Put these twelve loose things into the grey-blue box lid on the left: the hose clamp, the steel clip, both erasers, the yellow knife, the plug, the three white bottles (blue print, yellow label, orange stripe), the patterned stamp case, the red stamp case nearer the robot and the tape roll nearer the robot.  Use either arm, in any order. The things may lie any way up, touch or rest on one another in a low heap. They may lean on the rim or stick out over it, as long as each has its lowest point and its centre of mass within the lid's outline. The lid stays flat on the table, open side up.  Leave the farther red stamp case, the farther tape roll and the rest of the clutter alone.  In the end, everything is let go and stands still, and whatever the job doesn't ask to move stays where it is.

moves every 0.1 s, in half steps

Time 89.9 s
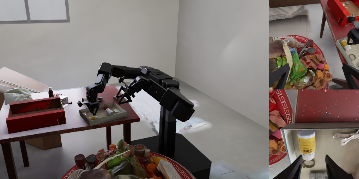C521 R428688624499600501449499586043e446620693 L476642577423561484480500598099e573634545

R496454565
R498462566497502501500
R499470568497504501500
R496472571
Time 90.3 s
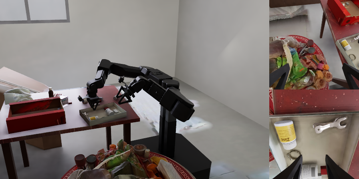C521 R427684638500600502452498588043e443616707 L476642577423561484480500598099e573634545

R496476569496502500500
R496478571496504500500
R497484572498506499500
R498486570
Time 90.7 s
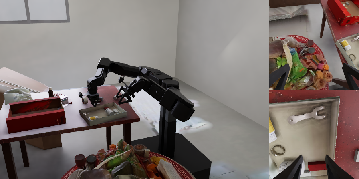C521 R425683652500600501455499589043e441615720 L476642577423561484480500598099e573634545

R498490570497504501500
R495494573497506501500
R496496576497508501500
R497500574497508501500
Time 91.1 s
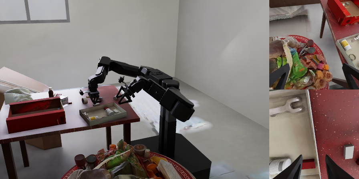C521 R423684663499600500459500591043e440616732 L476642577423561484480500598099e573634545

R499504573500506500500
R499506575501506498500
R497508574500508500500
R494508575499508502500
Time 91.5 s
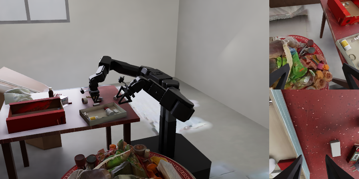C521 R422687678500600500464500593043e441617746 L476642577423561484480500598099e573634545

R497510574500508500500
R497510572500508500500
R496510571499508502500e518516569
R495512573499508502500e520516570
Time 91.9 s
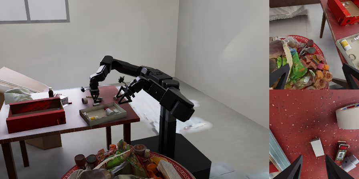C521 R420690692498600501470499595043e444619757 L476642577423561484480500598099e573634545

R501518567497508497500
R501512556499506497500
R501510548
R502508539500504500500
